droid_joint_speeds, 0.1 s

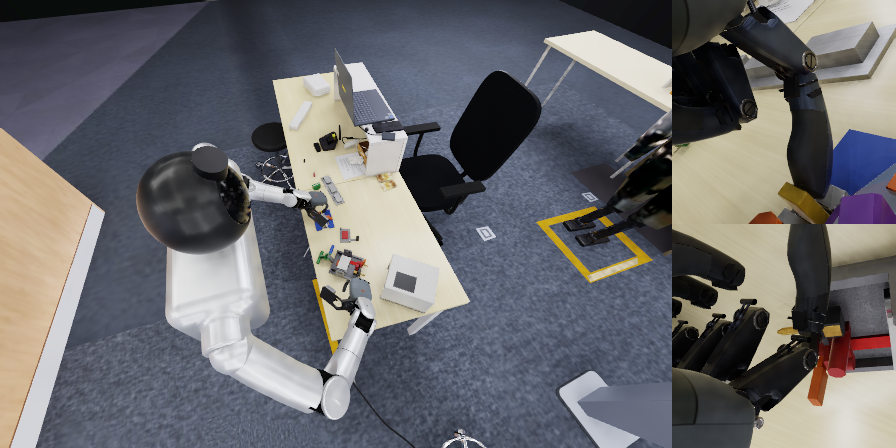R joints -42 -34 67 -82 30 26 -29, 322 -159 71, -31 13 -94, 40 92 0, 38, tips 22 90 51, 6 152 133, -22 87 78, -43 102 82, -63 120 75. L joints -8 23 -28 -90 -42 -19 36, 367 290 24, 0 1 -100, -98 -21 0, 25, tips 20 -59 62, 14 -132 135, -18 -101 59, -38 -117 63, -56 -130 67. Camera 177 -462 1081, 19 52 -83, 94 -34 0

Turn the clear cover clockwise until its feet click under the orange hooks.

[0.00, 0.00, 0.00, 0.00, 0.00, 0.00, 0.00, 0.61, 0.000, 0.000, 0.000, 0.000, 0.000, 0.000, 0.000, 0.000, 0.000, 0.000, 0.000, 0.000, 0.000, 0.000, 0.000, 0.09, -0.22, 0.22, 0.00, -0.25, -0.12, -0.10, 1.00, 0.000, 0.000, 0.000, 0.000, 0.000, 0.000, 0.000, 0.000, 0.000, 0.000, 0.000, 0.000, 0.000, 0.000, 0.000]
